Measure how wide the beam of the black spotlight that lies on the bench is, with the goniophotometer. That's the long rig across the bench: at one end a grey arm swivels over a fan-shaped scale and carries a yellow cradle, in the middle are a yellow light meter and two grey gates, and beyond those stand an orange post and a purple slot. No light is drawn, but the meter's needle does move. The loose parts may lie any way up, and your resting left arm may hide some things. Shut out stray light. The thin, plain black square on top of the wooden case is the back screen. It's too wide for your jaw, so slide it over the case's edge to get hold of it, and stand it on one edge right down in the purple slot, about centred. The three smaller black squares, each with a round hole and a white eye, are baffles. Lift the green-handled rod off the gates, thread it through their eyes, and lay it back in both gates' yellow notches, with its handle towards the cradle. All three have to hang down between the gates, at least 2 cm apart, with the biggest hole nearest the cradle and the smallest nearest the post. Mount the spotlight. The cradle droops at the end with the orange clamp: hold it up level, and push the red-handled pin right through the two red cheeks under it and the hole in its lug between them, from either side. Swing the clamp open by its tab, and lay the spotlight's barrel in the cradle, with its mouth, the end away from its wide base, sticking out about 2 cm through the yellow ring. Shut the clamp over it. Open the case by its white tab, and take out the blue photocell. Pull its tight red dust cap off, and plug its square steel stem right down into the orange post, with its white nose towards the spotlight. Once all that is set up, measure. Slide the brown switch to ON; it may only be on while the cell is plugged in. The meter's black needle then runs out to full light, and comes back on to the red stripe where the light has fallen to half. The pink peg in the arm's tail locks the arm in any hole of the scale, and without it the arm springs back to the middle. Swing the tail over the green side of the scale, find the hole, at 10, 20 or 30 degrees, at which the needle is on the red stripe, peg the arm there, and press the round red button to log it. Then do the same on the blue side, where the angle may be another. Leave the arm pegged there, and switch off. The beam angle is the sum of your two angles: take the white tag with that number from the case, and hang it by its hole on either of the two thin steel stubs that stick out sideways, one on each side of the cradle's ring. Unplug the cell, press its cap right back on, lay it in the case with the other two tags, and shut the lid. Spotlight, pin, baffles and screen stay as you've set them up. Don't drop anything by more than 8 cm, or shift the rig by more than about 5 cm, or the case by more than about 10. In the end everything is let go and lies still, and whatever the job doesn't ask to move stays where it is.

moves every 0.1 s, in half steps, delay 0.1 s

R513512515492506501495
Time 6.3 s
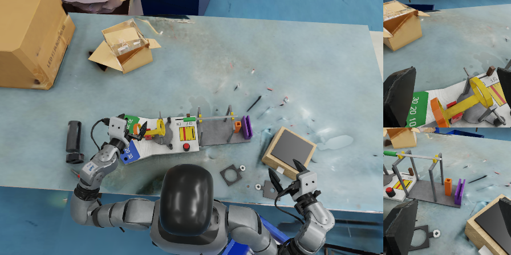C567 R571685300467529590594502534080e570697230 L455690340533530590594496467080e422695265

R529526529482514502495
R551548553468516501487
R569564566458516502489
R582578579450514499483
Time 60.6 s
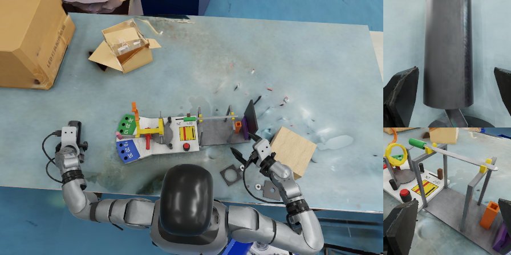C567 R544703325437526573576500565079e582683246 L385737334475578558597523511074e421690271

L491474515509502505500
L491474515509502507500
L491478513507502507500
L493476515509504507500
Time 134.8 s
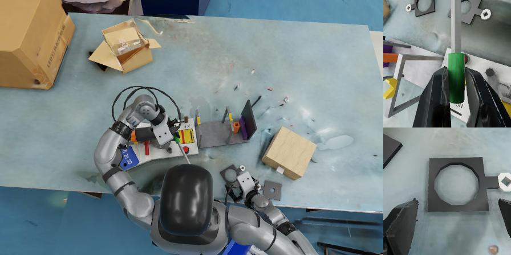C567 R544742298464570562587501549079e578684234 L490705326551581470417537459016e440676304

R498518502
R500510498
R502504496498498496460
R502502498500498496460
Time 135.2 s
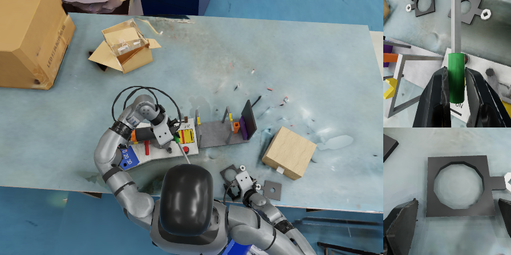C567 R544744298465570562588501548066e578686235 L490705326551581470417537459016e440676304

R500502498500498498460
R500502500500498498460
R500502500500498498460
hold
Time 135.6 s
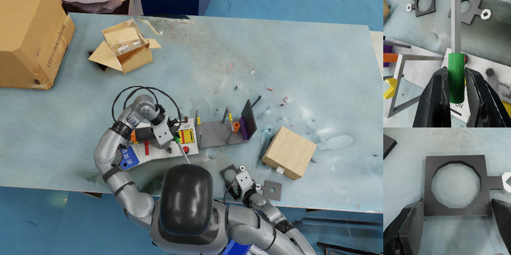C567 R544744298465570562587500549065e578686235 L490705326551581470417537459016e440676304

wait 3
R502502498
hold
hold
R500480498
R500460496500498498490
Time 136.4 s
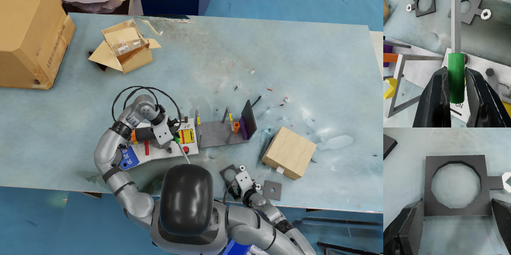C567 R544744298465571561587499550065e578684235 L490705326551581470417537459016e440676304

R491446493510482499490
R484442498522468500490
R475442492536448499490
R471440489546438496490
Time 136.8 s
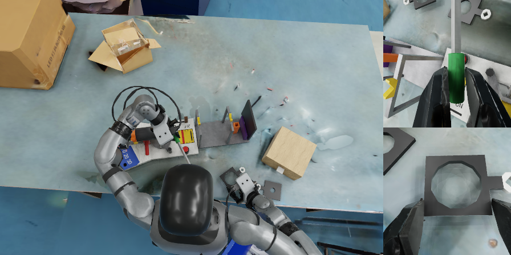C567 R542737294457569559578496563065e578678233 L490705326551581470417537459016e440676304

R472444485550432497490
R470446479550432499490
R470448477552434501490
R469450471551436503490
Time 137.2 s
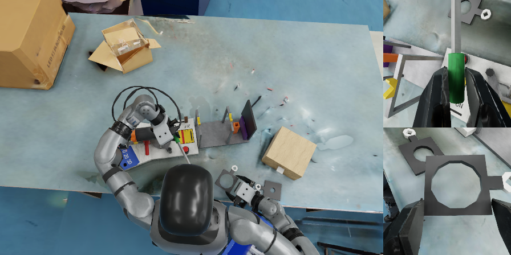C567 R537729290435554553548474584065e577677231 L490705326551581470417537459016e440676304

R467454471553438505490
R467456469553438509490
R465460467555442511490
R465462465555446513490
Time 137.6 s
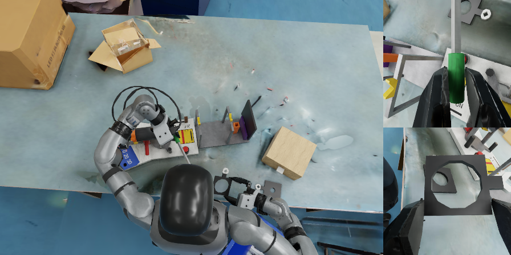C567 R532722286416536540516447583065e576684232 L490705326551581470417537459016e440676304

R461466468560452514490
R461468470562456516490
R460476476566466514490
R460480480570472513490
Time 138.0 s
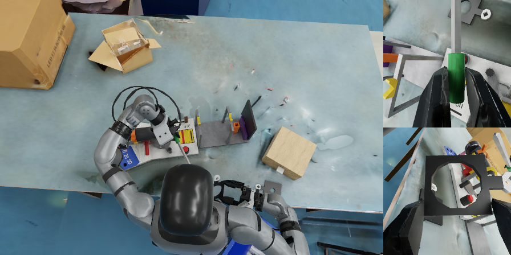C567 R525717282405516526502420559065e573696235 L490705326551581470417537459016e440676304

R461490488573486507490
R463496495575496503490
R470504499564506496490
R474512498555508489490
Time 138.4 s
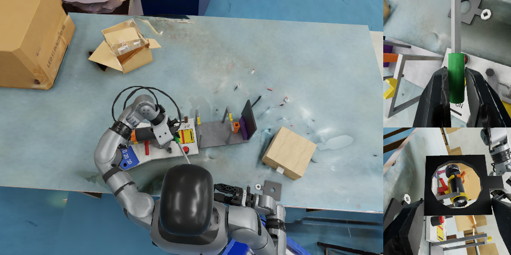C567 R518716283404501527505402520065e564709235 L490705326551581470417537459016e440676304

R486508499533506491490
R494504497516500494490
R499496494
R499492494
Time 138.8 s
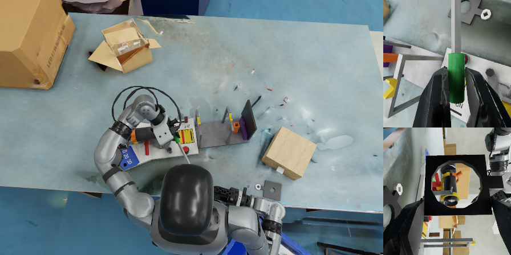C567 R516718283405502530500400506065e560711234 L490705326551581470417537459016e440676304

R500490496
R498490496
R497490494
R497490494501498506490
R498490496
R498490496
R497490494
R497490494
R497490494
R498492496e500500498
R500498498500500502490e500500500
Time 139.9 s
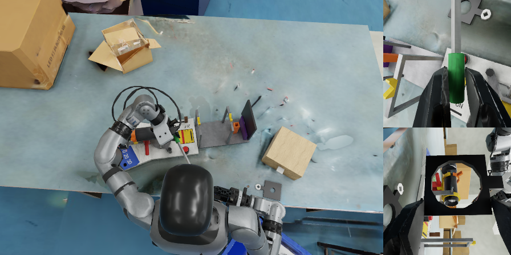C567 R516718283405502530499400506065e560711234 L490705326551581470417537459016e440676304

R500500500500500500490e500500500
Re500500500
R500494498
R498492498
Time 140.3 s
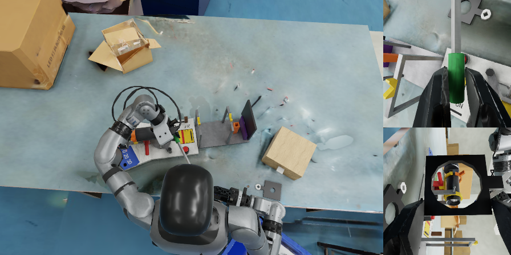C567 R516719283405504530498400507065e560711234 L490705326551581470417537459016e440676304

R498492496
R498492496
R498492496
R500490498
R500490498
R500490498
R498490496
R498490496
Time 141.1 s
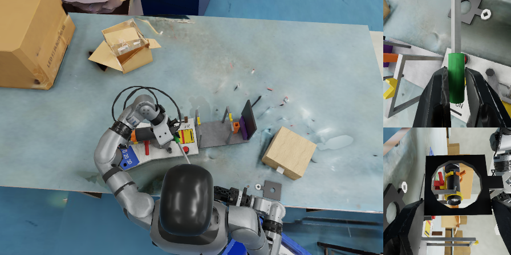C567 R517720283405505531497400507065e560711235 L490705326551581470417537459016e440676304

R498490498
R498490498
R498490498
R492486503505498506490
R485482507507498507490
R481480510509496509490
R479478510507496509490e513496507
R486482503505496508490e514492503
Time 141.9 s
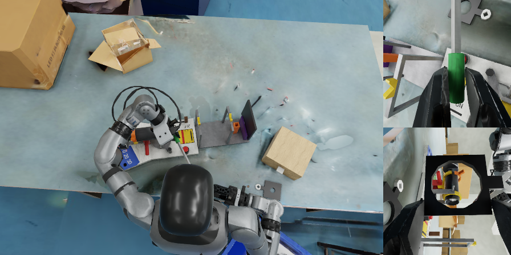C567 R515718286405503531498400503065e560712235 L490705326551581470417537459016e440676304

R490486497503496506490
R494488497501498508490
R495490494501498506490
R495490494501498506490
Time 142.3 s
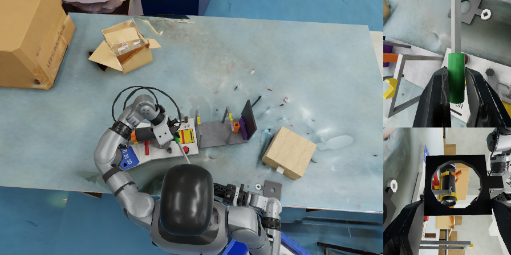C567 R514718286405502530498400502065e561711236 L490705326551581470417537459016e440676304

R495490494501498506490
R495488494501498506490
R497490494501498506490
R497490494501498506490
R497490494501498506490
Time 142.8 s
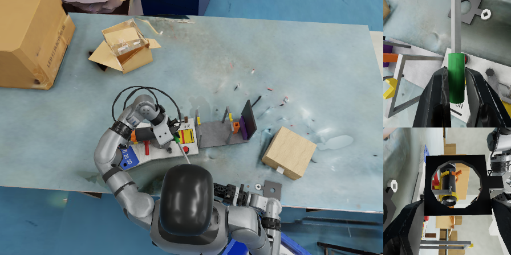C567 R514718286405502531498400502065e561711236 L490705326551581470417537459016e440676304

R498490496501498506490
R498490496501498506490
R498490496501498506490
R495486494501496506490
R495482494501496506490
R495482494501496508490
R495482494503496510490
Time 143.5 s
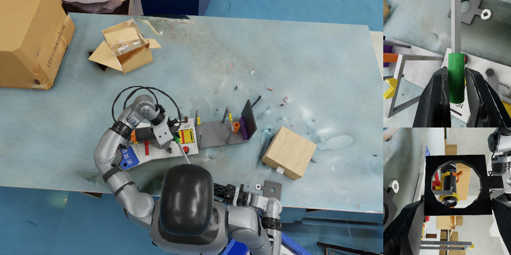C567 R514718286405503530498400502065e562710236 L490705326551581470417537459016e440676304

R492486501501496508490e513492505
R491488507501498506490e521490508
R487490513
R485486515503498508490
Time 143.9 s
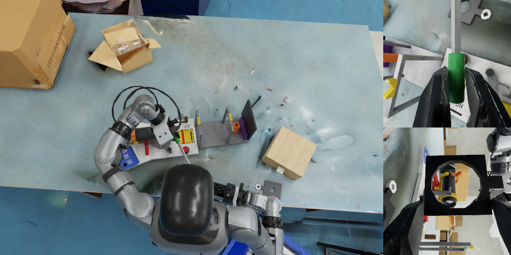C567 R513718288405502530498400502065e564710237 L490705326551581470417537459016e440676304

R485488515501498508490
R487488513499498508490
R491490507499498506490e511494511
R494488501499498506490e511492505
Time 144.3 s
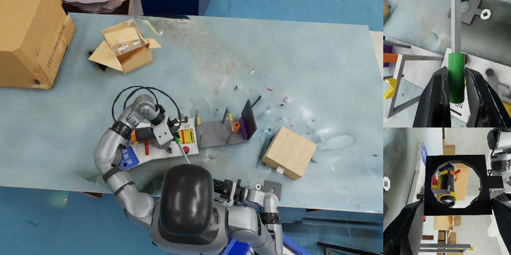C567 R511718291404502530499400502065e565710239 L490705326551581470417537459016e440676304

R498488496499498506490
R496488496501498508490
R495488494501498508490
R495488494501498506490
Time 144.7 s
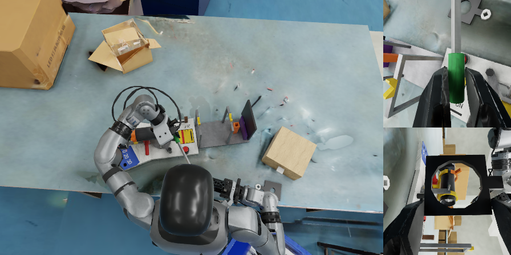C567 R511717291405501530499400502065e566709240 L490705326551581470417537459016e440676304

R498490496
R498490496
R498488496501496506490
R498488496501496506490
R498490496499498506490
R497490494499498506490
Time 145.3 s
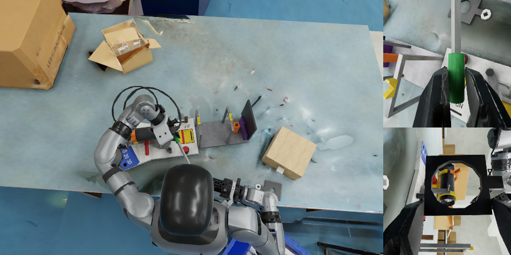C567 R511718291405502530499400501065e566709240 L490705326551581470417537459016e440676304

R497488494499498506490
R497488494501498506490
R498488496501498506490
R489488511501498506490
R483488528501498506490
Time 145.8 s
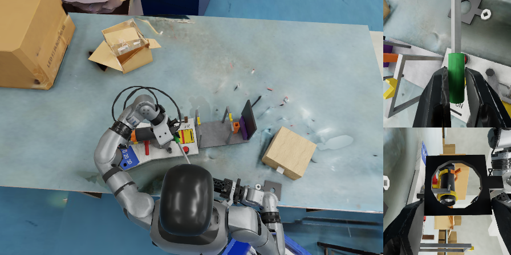C567 R511718291405502530498400501065e566710241 L490705326551581470417537459016e440676304

R476488538499498506490
R476490540497498506490
R476490540499498506490
R476490540499498506490
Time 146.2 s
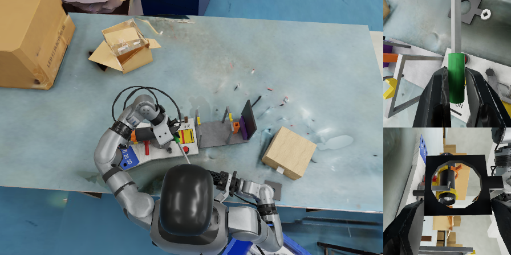C567 R507718299404503529497400500065e566712248 L490705326551581470417537459016e440676304

R476488540499498506490
R476490540497498506490
R477490536497498506490
R479490534499498506490
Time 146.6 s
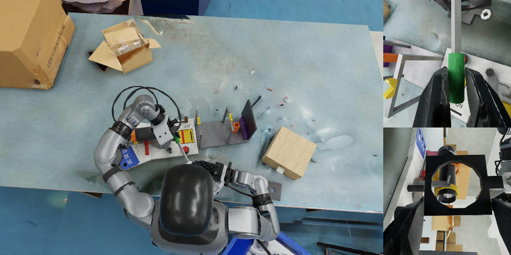C567 R503718307404503529497400501065e565714256 L490705326551581470417537459016e440676304

R486488519499498506490
R493488507499498506490
R496488498501498506490
R496488496501498506490
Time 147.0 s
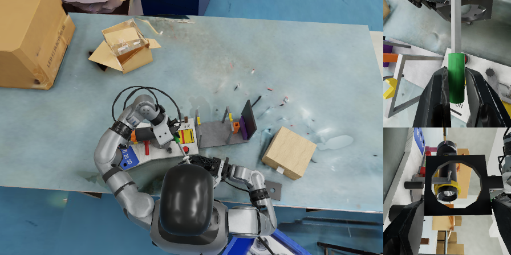C567 R502718310405503530497400501065e564715259 L490705326551581470417537459016e440676304

R498488496501498506490
R498488498501498506490
R498488498501496506490
R498488498501496506490
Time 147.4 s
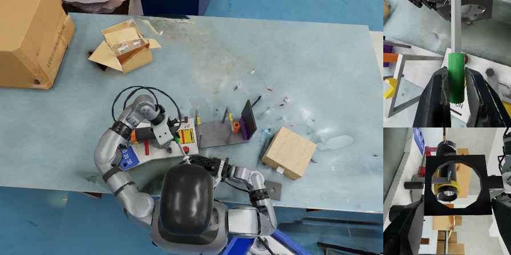C567 R502718310405502530498400502065e564715259 L490705326551581470417537458016e440676304

R496488496
R498488496
R498488498
R496488496
R498488498
R498488498502498504515
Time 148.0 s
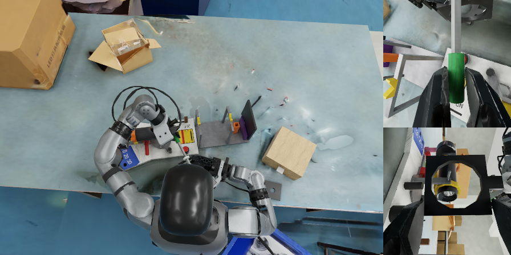C567 R502718310405502530498400502065e564715259 L490705326551581470417537458016e440676304

R498488496502498504515
R498488498502498504513
R496486498
R513486489 Le502478500
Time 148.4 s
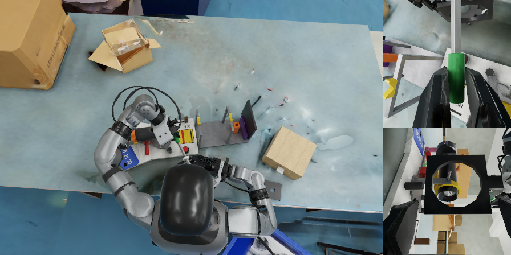C567 R502718310405502530498400502079e564714258 L490705326551581470417537459016e440676303

R530484479503498506500 Le502474500
R541482464501494506500
R538480452499492506500 L500510500
R526484461488482503500 L500504502
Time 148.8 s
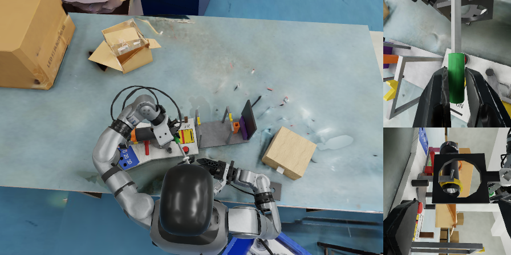C567 R509719305404505529496400504079e568711257 L490705326550581470416536460016e440673303

R514488475480474502500
R513500489463464493500 L500478496495494488490e493482493
R515510491451462487500 L497454492490490477490e484478483
R524518496441470475500 L497428486484484463490
